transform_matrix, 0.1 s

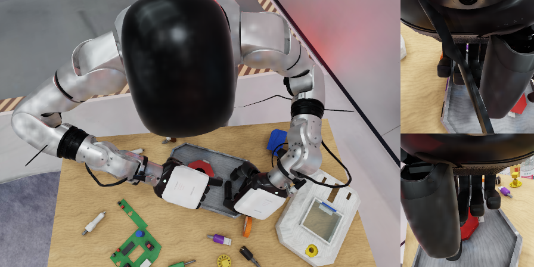R 130 11 244, -45 22 -87, 49 87 -4, 92, tips 10 59 194, -9 209 192, -14 78 131, -32 80 122, -51 87 115. L 164 96 241, -70 -46 -54, -69 61 39, 5, tips -58 -107 197, -68 -152 184, -50 -79 119, -66 -79 108, -83 -84 96. Camera 295 -6 895, -39 5 -92, 13 99 0
right matrix: -0.747 0.489 -0.451 0.130 0.439 0.872 0.217 0.011 0.500 -0.036 -0.865 0.244; gripper: 0.092; thumb: 0.010 0.059 0.194; index: -0.009 0.209 0.192; middle: -0.014 0.078 0.131; ring: -0.032 0.080 0.122; little: -0.051 0.087 0.115
left matrix: -0.151 -0.694 -0.704 0.164 -0.649 0.606 -0.459 0.096 0.745 0.388 -0.542 0.241; gripper: 0.005; thumb: -0.058 -0.107 0.197; index: -0.068 -0.152 0.184; middle: -0.050 -0.079 0.119; ring: -0.066 -0.079 0.108; little: -0.083 -0.084 0.096

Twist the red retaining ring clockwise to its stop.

right matrix: -0.743 0.496 -0.450 0.131 0.446 0.868 0.221 0.011 0.499 -0.036 -0.866 0.241; gripper: 0.079; thumb: 0.010 0.060 0.194; index: -0.010 0.201 0.195
left matrix: -0.123 -0.694 -0.710 0.160 -0.658 0.592 -0.465 0.099 0.743 0.410 -0.529 0.236; thumb: -0.058 -0.106 0.196
